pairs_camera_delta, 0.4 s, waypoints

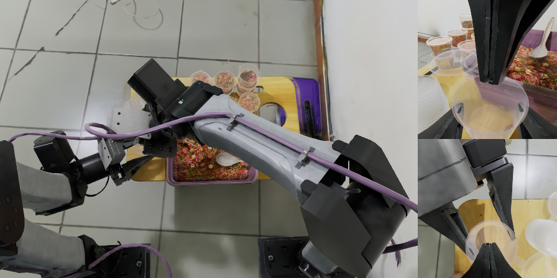R -137 6 630, -55 27 79, -2 -95 32, 0. L -148 21 674, 88 -36 29, 44 86 -27, 45. Camera 727, 2 -30 -95

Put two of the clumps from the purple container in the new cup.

R: position x=+48 y=-5 z=-9 rotation rx=+2.1 ry=+5.3 rz=+0.1 grip=+28 | L: position x=+0 y=+0 z=+0 rotation rx=+0.0 ry=+0.1 rz=+0.0 grip=-2
